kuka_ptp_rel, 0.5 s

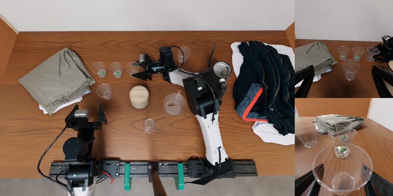R joints 21 148 96 24 -66 -25, 476 95 46, 1 98 -20, 100 -1 -1, 62. L joints 3 0 1 -7 0 -1, 240 261 172, 99 5 -11, 6 -100 1, 95. Camera 60 32 786, 33 -1 -94, 0 -100 0

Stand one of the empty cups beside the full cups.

R: PTP_REL {A1 0.04, A2 0.04, A3 -0.10, A4 -0.03, A5 0.15, A6 -0.13}
R: GRIP(78.3)
